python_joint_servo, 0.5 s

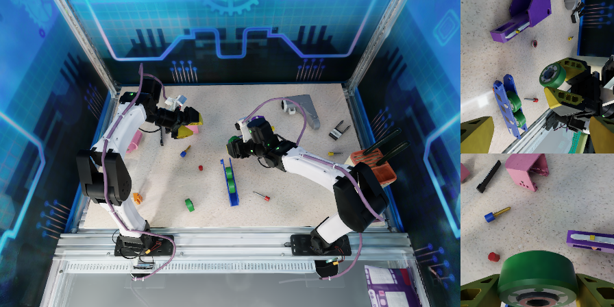R joints 38 89 56 -6 -7 14, 331 -16 149, 52 58 -63, 56 -79 -26, 49. L joints -7 101 89 -61 53 -17, 355 124 221, 7 -81 -58, -1 -58 81, 71. Camera -164 -8 951, 49 1 -87, 0 -100 -2
right.servo_j([0.667, 1.545, 0.971, -0.112, -0.126, 0.236])
right.gripper.move(0.049)
left.servo_j([-0.127, 1.771, 1.560, -1.072, 0.931, -0.296])
left.gripper.move(0.071)

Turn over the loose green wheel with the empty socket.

right.servo_j([0.746, 1.639, 0.861, 0.620, -0.055, 0.303])
right.gripper.move(0.037)
left.servo_j([-0.106, 1.694, 1.503, -0.884, 1.075, -0.456])
left.gripper.move(0.072)
